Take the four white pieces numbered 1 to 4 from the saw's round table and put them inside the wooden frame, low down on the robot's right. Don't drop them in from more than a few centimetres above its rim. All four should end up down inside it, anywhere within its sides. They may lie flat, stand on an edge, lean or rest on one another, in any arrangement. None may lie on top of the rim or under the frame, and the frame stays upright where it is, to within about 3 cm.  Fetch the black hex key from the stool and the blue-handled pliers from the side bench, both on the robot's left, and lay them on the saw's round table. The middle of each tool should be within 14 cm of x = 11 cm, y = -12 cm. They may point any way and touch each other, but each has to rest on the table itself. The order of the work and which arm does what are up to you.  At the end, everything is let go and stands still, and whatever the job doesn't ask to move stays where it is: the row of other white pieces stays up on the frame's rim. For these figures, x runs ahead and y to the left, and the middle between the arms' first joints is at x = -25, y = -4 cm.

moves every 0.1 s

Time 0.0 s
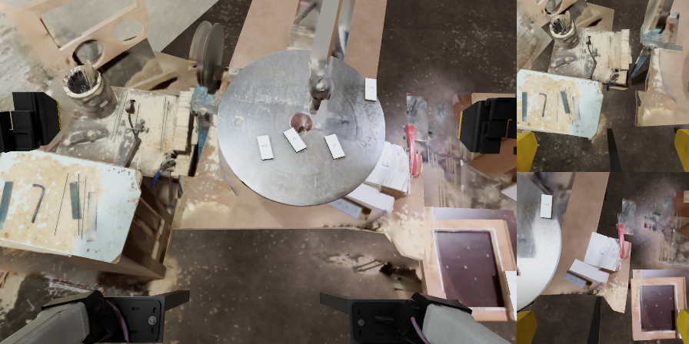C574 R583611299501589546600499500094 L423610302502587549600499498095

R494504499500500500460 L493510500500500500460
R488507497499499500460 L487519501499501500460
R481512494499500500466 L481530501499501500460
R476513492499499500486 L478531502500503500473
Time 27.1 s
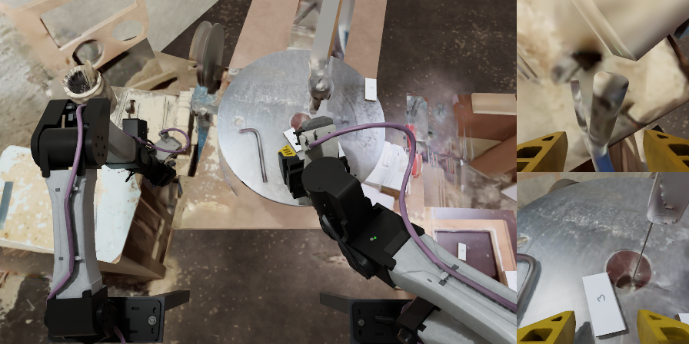C574 R521653308476552582596501528041 L434759326514598516577499437052

R496507506500497499500 L498507502500497502500
R496506504500497498500 L498504501500497502500
R496505502500497498500 L498502500500497502500
R497505501499497498500 L498501501500497502500
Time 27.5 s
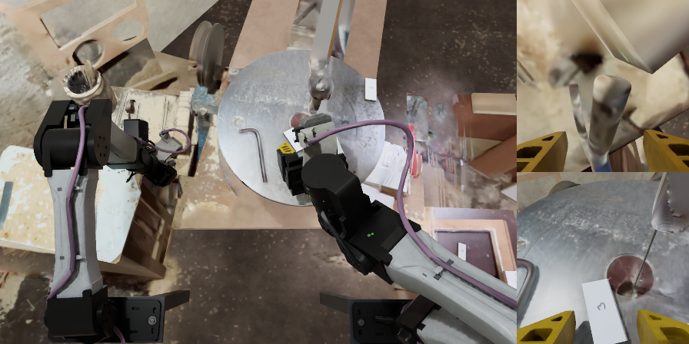C574 R520654309475552582596501528041 L434761326514598516578499437052

R498505500499498498500 L498501501500498502500
R498506500499498498500 L498501501500498502500
R499505500 L498501500
R499504500
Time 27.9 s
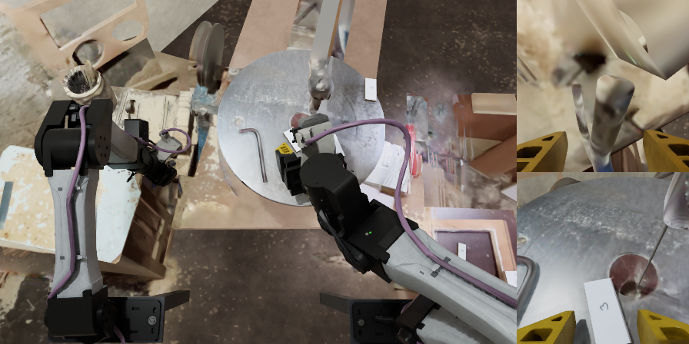C574 R519655309474552581595500530041 L434761327513598516578500438052

hold
hold
hold
hold
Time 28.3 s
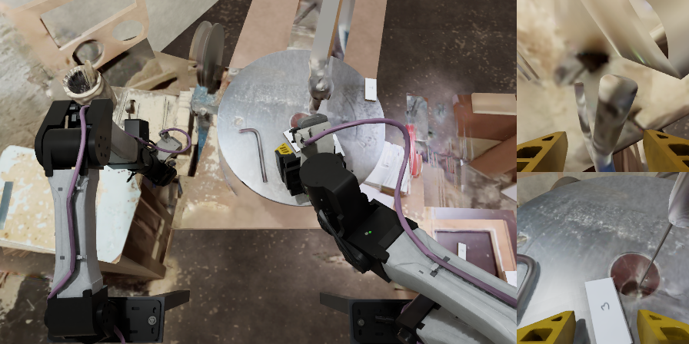C574 R519655309474552581595500530041 L434761327512598517579501439052

R501501500500500500460 L500500499500500500460
R501501500500500500460 L500500499500500500460
R500501499500500500480 L500500499500500500467
R502505498498500499480 L500500499500500500472
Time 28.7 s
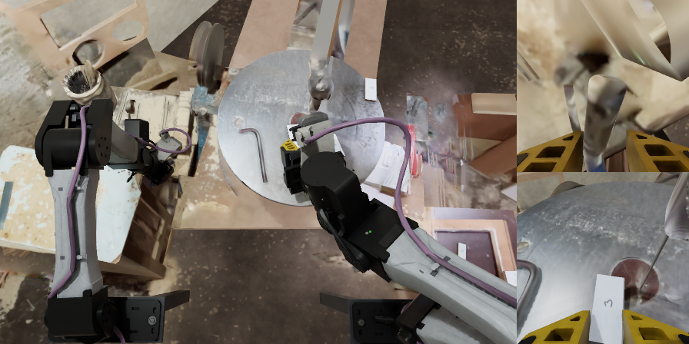C574 R519654310474551582595501530020 L434761327512598517579501438028

R502505498498500499480 L500500499500500500472
R502504498 L500500499500500500472
R501504498
R501503498
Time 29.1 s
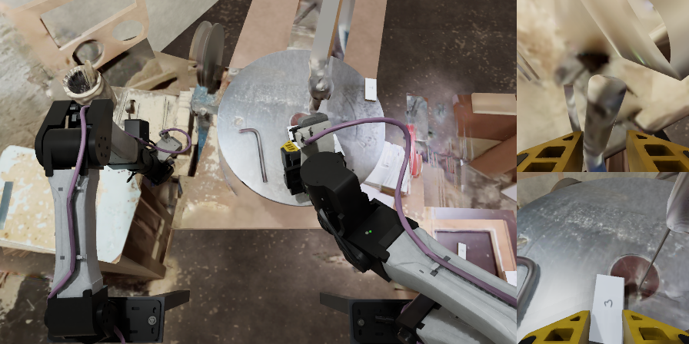C574 R519655310474552581595500530020 L434761327512598517579501438028

R501502499
hold
R503498496 L500495498
R505496492 L499491497
R513491488 L498481496
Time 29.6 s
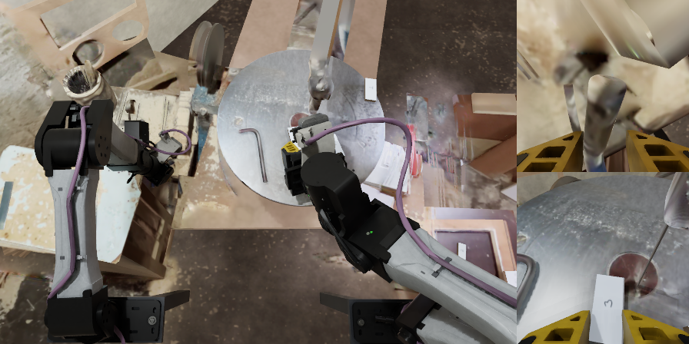C574 R520654309474553581595500531020 L434761326512598517579501439028

R521486486 L497472497
R532483490 L495459501
R539485494 L493448510503500500490
R542490498 L490443517505500500490
